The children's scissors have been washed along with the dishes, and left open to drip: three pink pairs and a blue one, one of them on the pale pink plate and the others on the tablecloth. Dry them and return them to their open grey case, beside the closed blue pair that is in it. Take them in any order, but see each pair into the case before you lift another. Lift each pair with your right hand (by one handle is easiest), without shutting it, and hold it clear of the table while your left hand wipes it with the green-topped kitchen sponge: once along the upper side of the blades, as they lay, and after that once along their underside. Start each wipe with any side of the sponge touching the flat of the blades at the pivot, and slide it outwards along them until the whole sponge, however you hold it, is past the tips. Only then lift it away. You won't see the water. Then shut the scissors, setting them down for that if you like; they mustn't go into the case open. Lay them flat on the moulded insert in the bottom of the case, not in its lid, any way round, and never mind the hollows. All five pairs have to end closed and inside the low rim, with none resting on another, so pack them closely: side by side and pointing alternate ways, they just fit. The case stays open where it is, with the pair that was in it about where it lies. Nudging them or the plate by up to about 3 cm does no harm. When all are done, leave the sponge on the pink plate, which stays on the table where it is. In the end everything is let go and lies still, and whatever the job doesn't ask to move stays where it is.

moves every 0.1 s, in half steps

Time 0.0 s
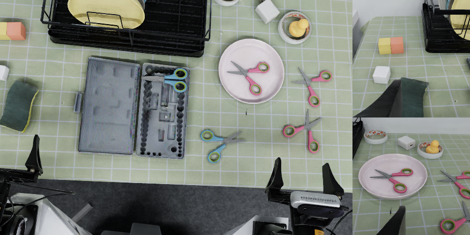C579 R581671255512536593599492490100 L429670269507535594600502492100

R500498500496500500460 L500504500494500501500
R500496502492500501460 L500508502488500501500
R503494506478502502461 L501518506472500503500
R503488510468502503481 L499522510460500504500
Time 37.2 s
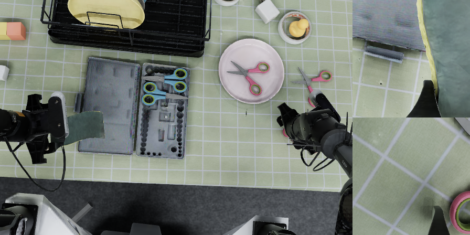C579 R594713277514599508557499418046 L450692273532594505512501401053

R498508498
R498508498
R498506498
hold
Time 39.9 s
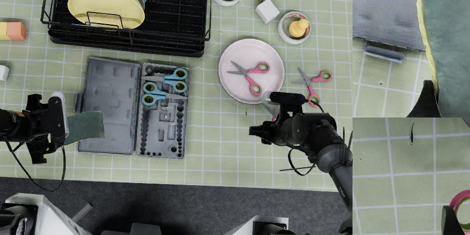C579 R574701272497600503600503502030 L450692273532594505512501401053

R439472494503412512490 L510496497500500502490
R439472494503412512490 L522492494
R437474494505412512490 L555480487499502506490
R437474494507412513490 L581468482499504510490
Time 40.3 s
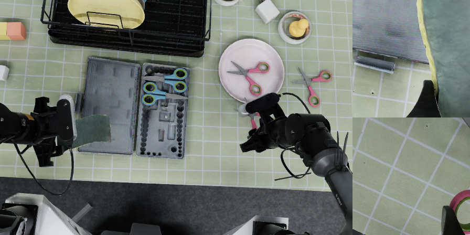C579 R565699270489599500587509549030 L456691271531595502510498401053

R437474496509414513490 L609454479499504514490
R437474496511414515490 L626446476499504514490
R437474496514414517490 L636444471500502516490
R437476496516412517490 L640446468498502516490
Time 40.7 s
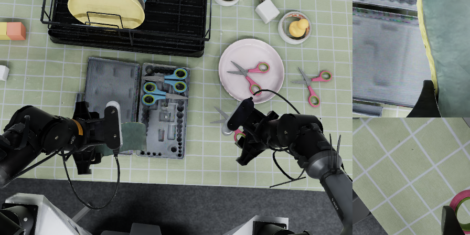C579 R556697268482598498554512584030 L477683266523597500506499400053

R439476496516414517490 L636458477496502517490
R439478494518418516490 L633468487495502515490
R447480495516430517490 L618492517499500510490
R453480496513440515490 L604512540501500506490
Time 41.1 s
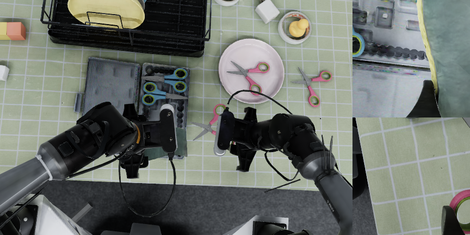C579 R548695267475597496513507599030 L498680265516599496505496400053

R468482499509456511490 L577524547
R476486500505470508490 L561526544
R484490500502484504490 L535524527
R490492501500492502490 L520526516
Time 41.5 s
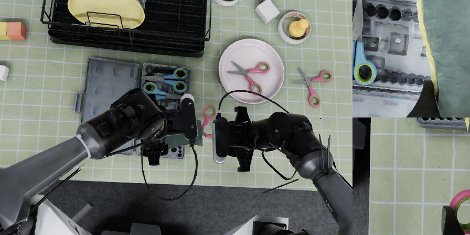C579 R545694267473596495497504600030 L506685271513599495505495400053

R492492501 L511522509
R494492503 L507520507
R494492503 L505514506
R494492503 L504510504
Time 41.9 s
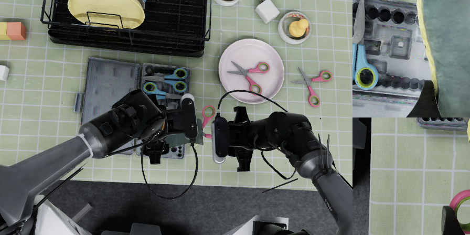C579 R545694267473596495496504600030 L507687271515599497505496400053

R496492500 L504508504
R496494500 L502506504
R496494500 L502508502
R496496502 L502508502
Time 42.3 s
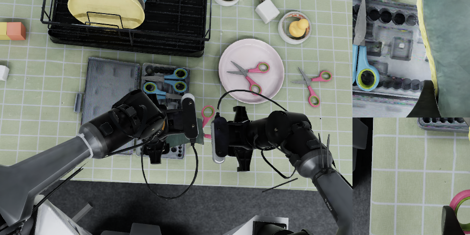C579 R544694267473596494496505600030 L507687272515599497505496400053

R498496502 L502506502
L500506500
L500506500
L500506500
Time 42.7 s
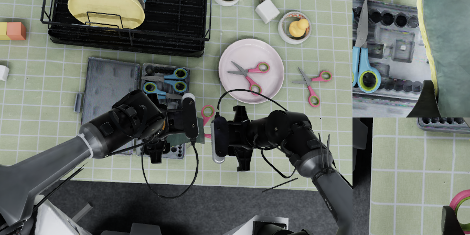C579 R544694267472596494496505600030 L507687272516599498505497400053

L498504498
L498504498
L498504498
hold
L494498497
L491496493
L481494486
L472492479
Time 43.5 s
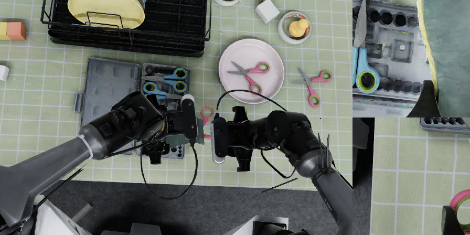C579 R544694266472596494494505600030 L507688271516599498505497400053

L465490475
R502500504 L461488472
R502500504 L459486472
R503500506 L459486472
